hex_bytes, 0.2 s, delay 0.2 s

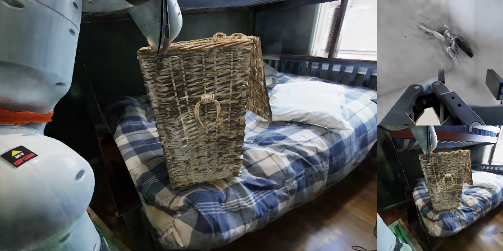R -64 425 727, -40 91 1, -91 -40 -2, 58. Camera 573, -4 46 89, 100 10 0

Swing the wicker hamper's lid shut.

7FC7FD7FE80080080059E
